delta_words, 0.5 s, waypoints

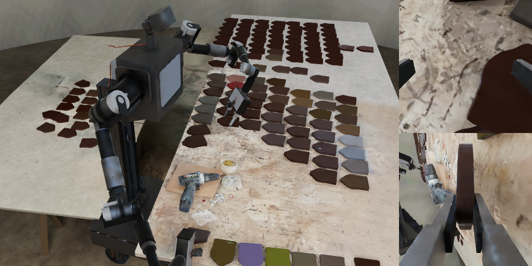R -25 1182 1022, 23 45 86, -11 89 -43, 11. L 158 1202 1891, -45 89 -13, -23 3 97, 82. Camera 1267, 0 56 83, 100 0 0

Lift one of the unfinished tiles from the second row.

R right 0 close 11 L left 18 down 10 away 61 tipaway 2 cw 3 tipright 2
